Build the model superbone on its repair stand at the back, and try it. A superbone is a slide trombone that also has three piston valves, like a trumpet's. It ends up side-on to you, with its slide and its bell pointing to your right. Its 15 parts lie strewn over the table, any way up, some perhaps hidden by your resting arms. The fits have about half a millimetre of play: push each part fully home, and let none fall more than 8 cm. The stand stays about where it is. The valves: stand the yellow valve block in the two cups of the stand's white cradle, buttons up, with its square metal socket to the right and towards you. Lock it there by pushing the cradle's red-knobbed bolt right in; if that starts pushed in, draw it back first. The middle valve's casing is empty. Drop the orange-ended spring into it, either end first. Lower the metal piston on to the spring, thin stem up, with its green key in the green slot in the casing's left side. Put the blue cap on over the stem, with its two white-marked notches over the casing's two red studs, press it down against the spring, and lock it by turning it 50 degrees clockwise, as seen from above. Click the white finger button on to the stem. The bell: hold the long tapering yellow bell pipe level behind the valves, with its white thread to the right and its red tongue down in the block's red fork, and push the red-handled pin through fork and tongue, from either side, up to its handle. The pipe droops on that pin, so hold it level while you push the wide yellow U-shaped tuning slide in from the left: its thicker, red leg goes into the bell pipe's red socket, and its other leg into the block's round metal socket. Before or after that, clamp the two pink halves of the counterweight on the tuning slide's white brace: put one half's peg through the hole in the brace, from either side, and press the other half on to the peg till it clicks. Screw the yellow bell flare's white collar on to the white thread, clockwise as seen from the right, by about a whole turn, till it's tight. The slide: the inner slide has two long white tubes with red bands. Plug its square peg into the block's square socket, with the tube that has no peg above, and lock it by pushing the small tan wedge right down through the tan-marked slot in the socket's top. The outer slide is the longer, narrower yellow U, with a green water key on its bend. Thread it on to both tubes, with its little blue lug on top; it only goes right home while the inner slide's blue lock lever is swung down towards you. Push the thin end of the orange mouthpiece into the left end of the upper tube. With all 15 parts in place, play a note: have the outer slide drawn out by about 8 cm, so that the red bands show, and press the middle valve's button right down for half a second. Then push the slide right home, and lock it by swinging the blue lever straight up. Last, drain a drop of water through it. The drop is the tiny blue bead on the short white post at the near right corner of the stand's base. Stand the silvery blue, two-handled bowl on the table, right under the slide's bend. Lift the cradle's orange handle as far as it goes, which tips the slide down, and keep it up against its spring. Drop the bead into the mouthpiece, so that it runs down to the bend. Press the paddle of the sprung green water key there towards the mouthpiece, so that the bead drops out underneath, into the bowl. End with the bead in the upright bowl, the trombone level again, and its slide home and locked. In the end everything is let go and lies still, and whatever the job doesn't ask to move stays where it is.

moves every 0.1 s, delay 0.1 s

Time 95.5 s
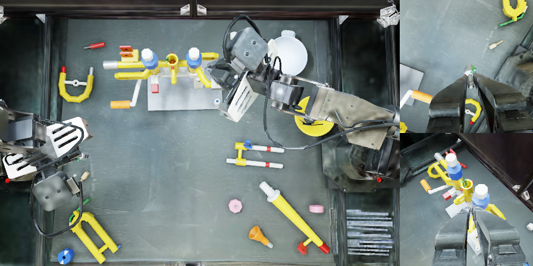C586 R508638292428552546554501584000 L443653254514597482415502448007

L508470521501477498494
L509471522501477498494
L511473522501477498494
L512475523500477498494
L513476523500477498494
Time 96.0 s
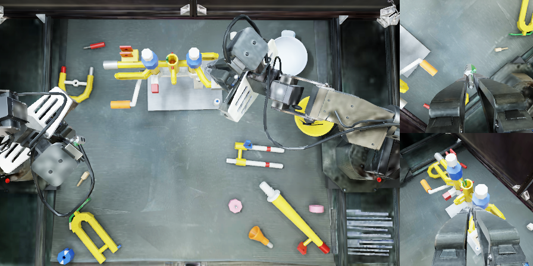C586 R508638292428552546554501584000 L444641263521597489440503420007

L515478524501477499494
L515478524501477499494
L517480524501477498494
L517480525501477498494
L519482526501477498494
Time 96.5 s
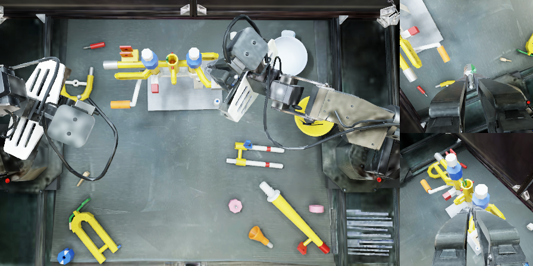C586 R508638292428552546554501584000 L448634272523597496471503404007

L520483526501477498494
L521485526502477498494
L522486526502477498494
L523487527502477498494
L524488528501477498494
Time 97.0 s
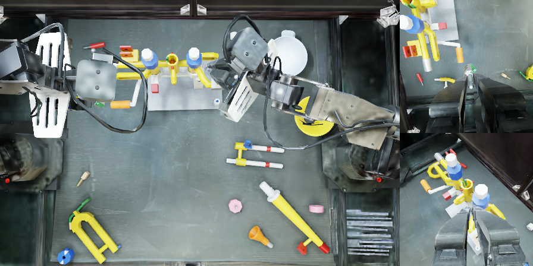C586 R508638292428552546554501584000 L455629281524597504505503400007

L525490528501477498494
L526491528502476498494
L527492528502476498494
L528492528502477498494
L530495528502477498494
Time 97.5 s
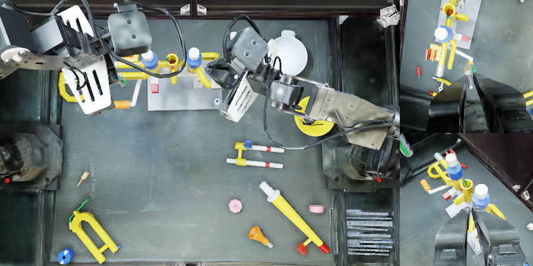C586 R508638292428552546554501584000 L465628290521597512539503408007

L531496529502477498494
L532498529502478498494
L532499528503479498494
L521497521503486497494
L517499516502489497494
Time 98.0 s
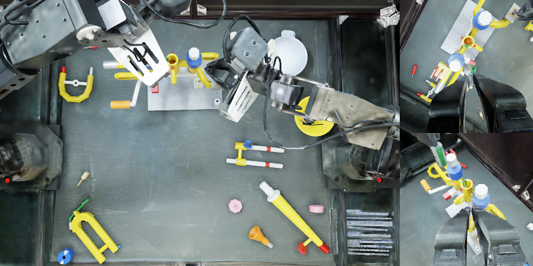C586 R508638292428552546554501584000 L478631299516597517564504423007

L517499514502490497494
L516500514502491497494
L511500512503493498494
L508500510503495497494
L506498508502496497494
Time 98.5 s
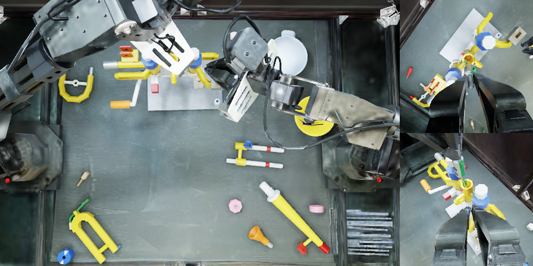C586 R508638292428552546554501584000 L484635302514597519571504430007

L502498506502497497494
L500499505502498498494
L499498504502499498494
L498496504502498497494
L497496503502499497494
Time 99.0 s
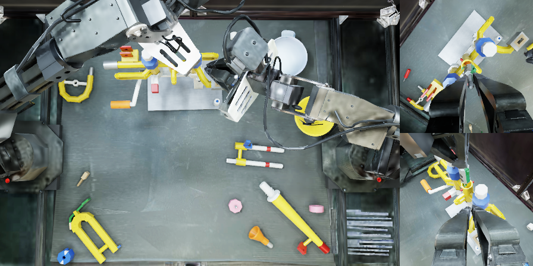C586 R508638292428552546554501584000 L485639303513597519572504431007

L497494503503499497494
L496491503503499497494
L496489504503498497494
L496487503502498496494
L497487503502499496494
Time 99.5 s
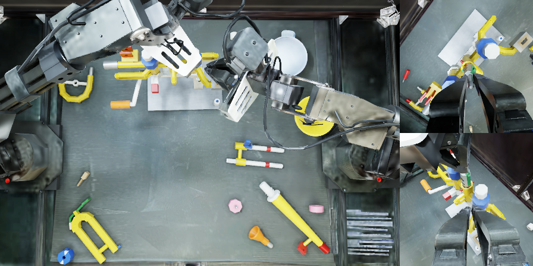C586 R508638292428552546554501584000 L485641303513597519572504431007

L497486503502499497494
L497486503503499497494
L497487503503498497494
L497487504503498496494
L497487503502499497494
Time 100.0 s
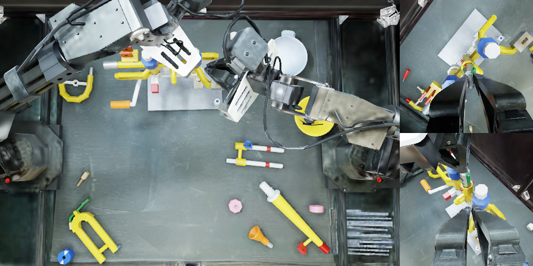C586 R508638292428552546554501584000 L485641303513597519572504431007

L497486503502499497494
L497486503502499497494
L498486503502499496494
L498486503503499496494
L498486503503499496494
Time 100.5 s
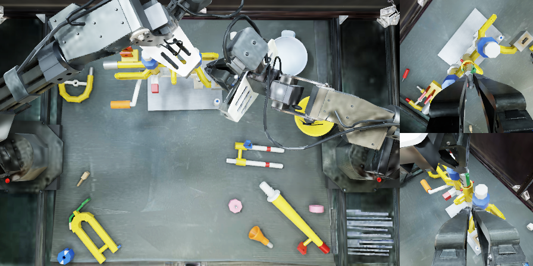C586 R508638292428552546554501584000 L485641303513597519572504431007

L498486503503499496494
L497486504503499497494
L496486503502499497494
L496486503502499497494
L497486503502499497494
L498486503503499496494
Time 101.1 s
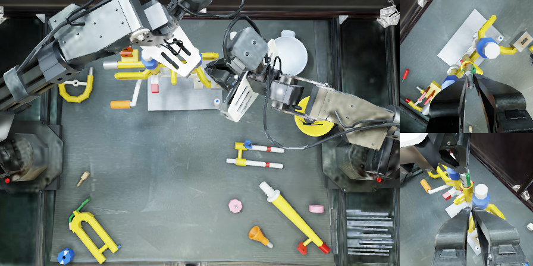C586 R508638292428552546554501584000 L485641303513597519572504431007

L498485503503499496494
L498486504503499496494
L497486504502498497494
L497486504502498497494
L497486503502499497494
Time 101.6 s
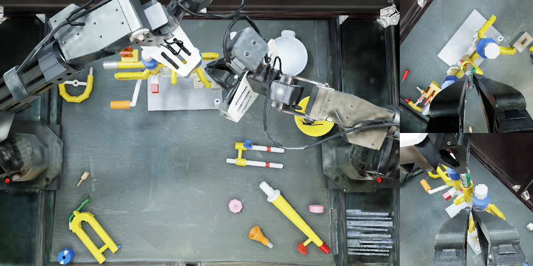C586 R508638292428552546554501584000 L485641303513597519572504431007

L498486503503499496494
L498486503503499496494
L498485504503499496494
L497486504502499497494
L497486504502499497494
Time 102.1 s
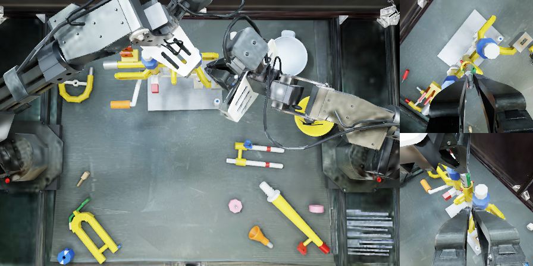C586 R508638292428552546554501584000 L485641303513597519572504431007

L497486503502499497494
L498486504503499496494
L498486504503499496494
L498485504503499496494
L497486503503499497494
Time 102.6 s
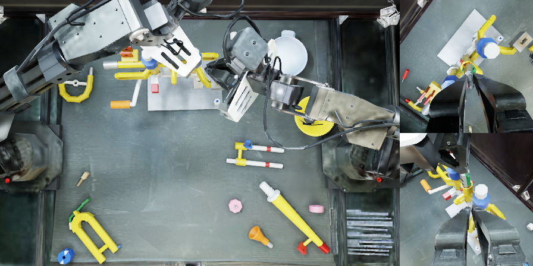C586 R508638292428552546554501584000 L485641303513597519572504431007

L497486503503499497494
L498487503502499497494
L498489503500499498494
L499489502
L500491503500499499494
L500491504
L500490504
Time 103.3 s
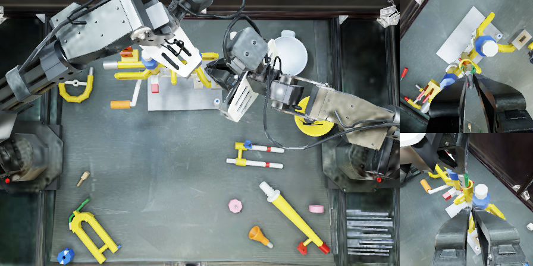C586 R508638292428552546554501584000 L485641302512598517572503431007

L500490505
L500490505
L499490505
L499490505
L499489505502499497494
L499489505502499497494
L499489505502499498494
L499489505502499498494
L499490505502499497494
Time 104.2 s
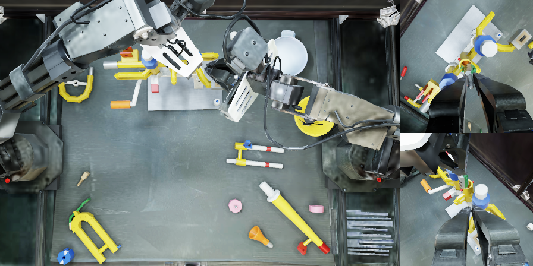C586 R508638292428552546554501584000 L485641302511598516572503431007

L499490505502499497494
L499490505502499497494
L498489505502499497494
L498489505502499497494
L498490505502499497494
L498490506502499497494
L498489505502499497494
L497489506502499498494
L497489506502499498494
L498490506502499498494
L498490506503499497494
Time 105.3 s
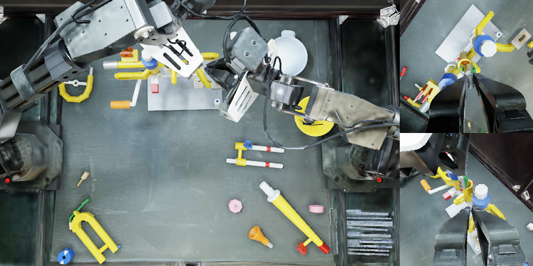C586 R508638292428552546554501584000 L486641301511598516572503430007

L499490506503499497494
L498490506502499497494
L497489505502499497494
L497489505502499497494
L497489506503499497494
L497489506502499498494
L497489506502499498494
L497488506502498497494
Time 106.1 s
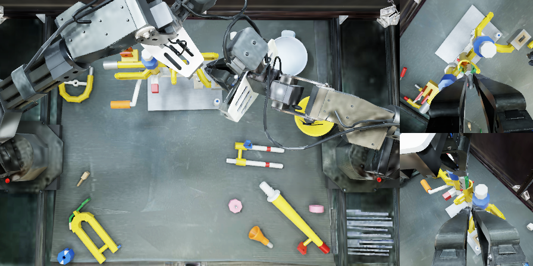C586 R508638292428552546554501584000 L486642302511598516572503430007

L498489506502498497494
L498490506502499497494
L498490506502499497494
L498490506503498497494
L498490506503498497494
L497490506502498498494
L497489505502499498494
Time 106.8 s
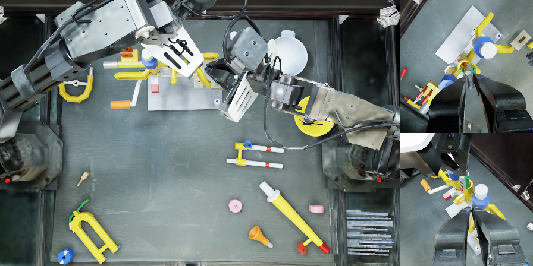C586 R508638292428552546554501584000 L486642302512598516572503430007

L497489505502499498494
L498489505502499497494
L499489505502499497494
L499489505502499497494
L498487506503498497494
L497486507503498496494
L497485508503498496494
L496484507503498496494
L496484507503498496494
L497484506503498496494
L496484507503498496494
L496485506503498496494
L496485506503498496494
L496484506503498496494
L496484506503498497494
L496484506503498497494
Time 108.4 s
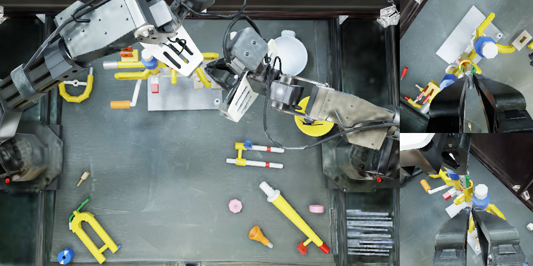C586 R508638292428552546554501584000 L485641302511598516572503431007

L496485506502498496494
L497487506502498496494
L497487506503499496494
L497486505503499497494
L497487505502498497494
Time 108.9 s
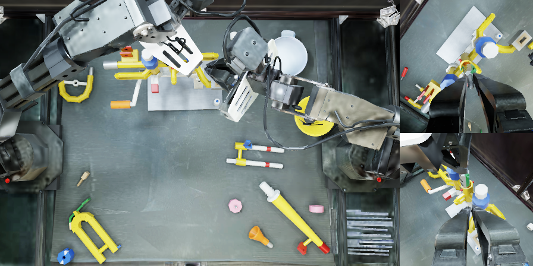C586 R508638292428552546554501584000 L485641302511598516572503431007

L496486504502498497494
L498486505503499496494
L497486505503499496494
L497486505503499496494
L496486505503499497494
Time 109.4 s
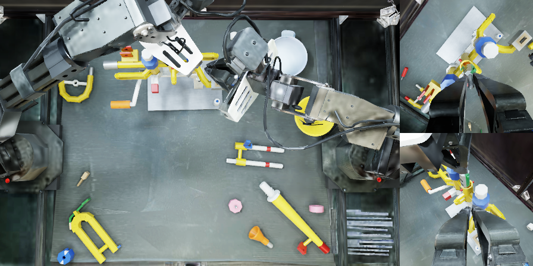C586 R508638292428552546554501584000 L486641302512598516572503431007

L496486505502498497494
L496486504502498497494
L497486504502499497494
L497486505503499496494
L497486505503498496494
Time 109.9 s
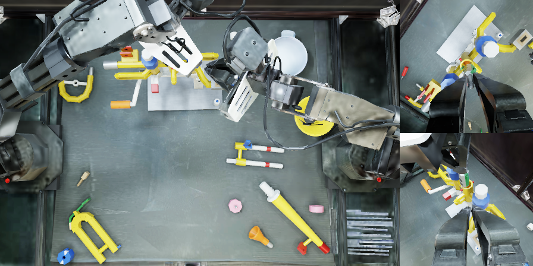C586 R508638292428552546554501584000 L485641302511598516572503431007

L497486505503498496494
L496487505502499497494
L496487504502499497494
L496486505502498497494
L496487505503498497494
L496486505503498497494
L497486505503499497494
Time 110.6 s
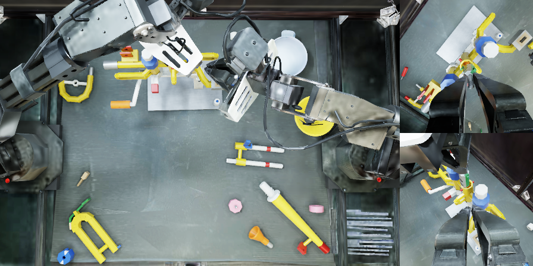C586 R508638292428552546554501584000 L485641302511598516572503431007

L497486505503499496494
L497486504502499497494
L497487504502499497494
L497486504502498497494
L498486505503498496494
L498487505503499496494
L498486505503499496494
L497487504502499497494
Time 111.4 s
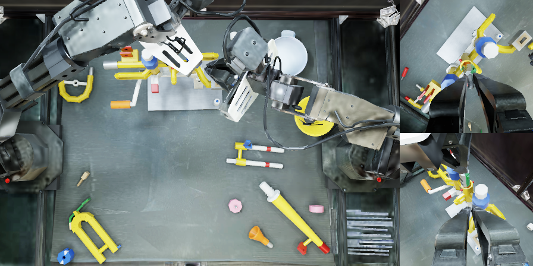C586 R508638292428552546554501584000 L485641302512598517572503431007

L496487504502498497494
L496487504502498497494
L497487504502499497494
L497487505502499497494
L497487505502498497494
L497487505503498496494
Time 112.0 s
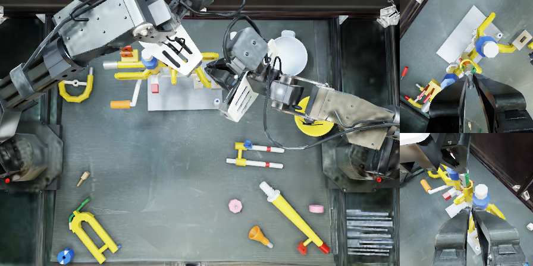C586 R508638292428552546554501584000 L485641302511598516572503431007

L498487505503499496494
L497487505503499497494
L496487505502499497494
L496487504502498497494
L496488504502498497494
L497491505503499497494
L497492504502499497494
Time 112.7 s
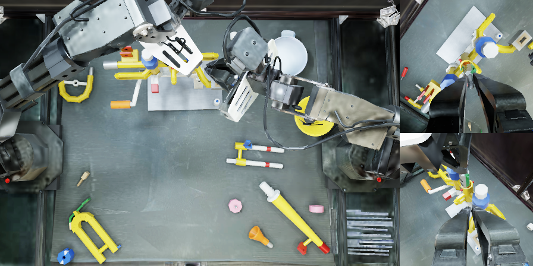C586 R508638292428552546554501584000 L485642302511598516572503431007

L497492504502499497494
L496490504503499497494
L496491503502499497494
L497491504502499497494
L497491504502499497494
